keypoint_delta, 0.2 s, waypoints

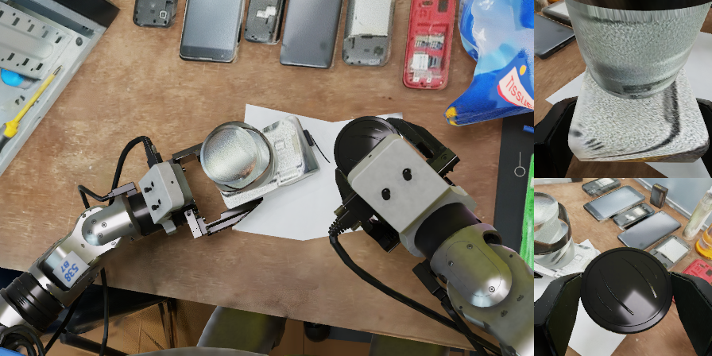R -82 551 62, -60 49 64, 73 0 68, 60. L -247 673 55, 85 37 38, 41 0 -91, 67. Camera 709, -31 95 7, 95 31 0

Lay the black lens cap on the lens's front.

R500500500512500511488500488 L518501504495495501518496473
